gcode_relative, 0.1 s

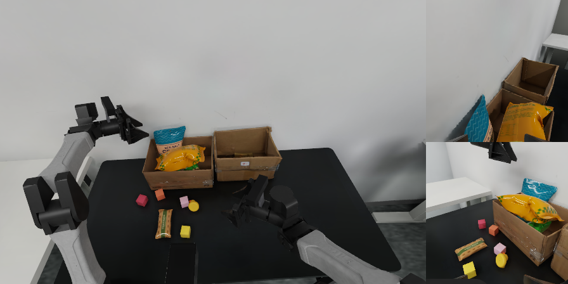R 270 -68 231, 49 84 -21, 86 -51 -2, 74. L 542 271 323, 54 -81 -22, -83 -56 2, 73. Camera -76 -43 887, 70 4 -72, 2 -100 -4

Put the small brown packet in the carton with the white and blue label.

T1 G91 G1 X-3.4 Y12.1 Z-4.8 A-0.6 B0.9 C-1.8 S74.0
T2 G91 G1 X0.0 Y0.0 Z0.0 A0.0 B0.0 C0.0 S74.0
